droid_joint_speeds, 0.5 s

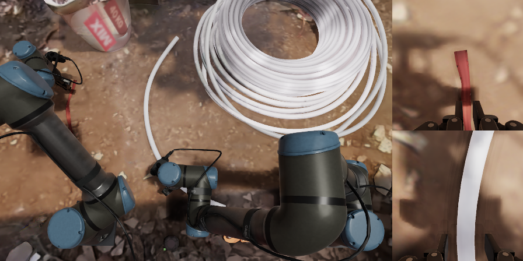R joints -3 -129 -107 -34 91 38, 160 138 39, 1 0 -100, 75 -66 0, 46. L joints -55 -138 -91 -44 90 47, 623 703 23, -1 -4 -100, -22 -97 5, 15. Camera 77 43 1131, 28 1 -96, 1 -100 -1

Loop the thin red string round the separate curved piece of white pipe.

[0.00, -0.02, 0.00, 0.02, 0.00, 0.00, 0.49, 0.00, -0.03, 0.01, 0.02, 0.00, 0.00, 0.83]
